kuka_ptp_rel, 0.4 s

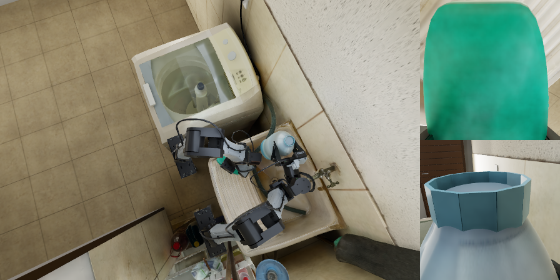R joints 11 119 61 65 -69 9, 424 52 376, 17 98 5, 98 -17 -3, 77. L joints -26 106 47 -39 7 30, 205 67 138, -18 -5 -98, -81 -57 17, 57. Camera 80 9 1233, 8 19 -98, 93 -37 0

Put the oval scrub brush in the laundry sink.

R: GRIP(40.0)
L: PTP_REL {A1 -4.16, A2 8.51, A3 2.59, A4 5.59, A5 0.37, A6 -1.17}
L: GRIP(46.4)
